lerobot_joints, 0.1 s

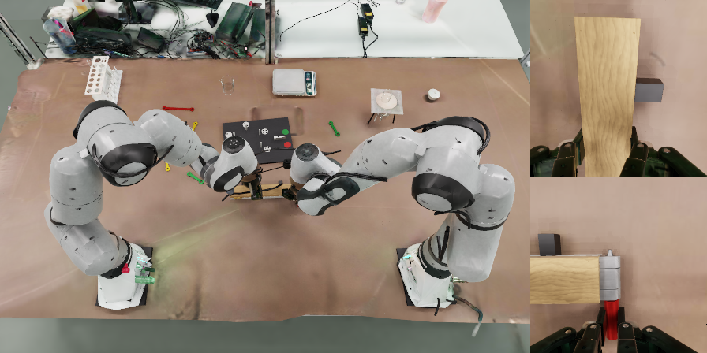R joints 69 20 -9 -137 10 155 50, 239 -96 22, -1 0 -100, 6 -100 0, 15. L joints -47 25 -12 -135 -9 170 -143, 280 55 19, 2 -21 -98, 100 9 0, 45. Camera -300 28 1286, 45 0 -89, 0 -100 0
{"right_j1.pos": 69.3, "right_j2.pos": 19.8, "right_j3.pos": -8.6, "right_j4.pos": -137.0, "right_j5.pos": 10.2, "right_j6.pos": 155.5, "right_j7.pos": 49.9, "right_grip.pos": 17, "left_j1.pos": -47.5, "left_j2.pos": 25.1, "left_j3.pos": -11.6, "left_j4.pos": -135.5, "left_j5.pos": -9.2, "left_j6.pos": 170.1, "left_j7.pos": -142.8, "left_grip.pos": 51}

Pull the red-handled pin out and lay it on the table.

{"right_j1.pos": 73.5, "right_j2.pos": 16.6, "right_j3.pos": -8.1, "right_j4.pos": -142.4, "right_j5.pos": 9.6, "right_j6.pos": 157.9, "right_j7.pos": 55.0, "right_grip.pos": 0, "left_j1.pos": -47.6, "left_j2.pos": 25.5, "left_j3.pos": -11.3, "left_j4.pos": -134.9, "left_j5.pos": -9.5, "left_j6.pos": 170.2, "left_j7.pos": -143.3, "left_grip.pos": 6}
